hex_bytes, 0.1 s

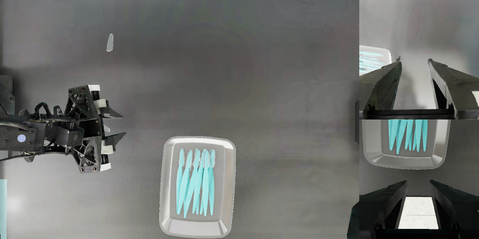R 40 654 -232, 1 93 37, 100 -1 1, 18. L -138 763 -2, 40 91 6, -14 0 99, 27. Camera 870, -2 100 1, 100 2 0

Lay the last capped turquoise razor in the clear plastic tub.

7F180F8117F68137ECB9A800800800800800800927
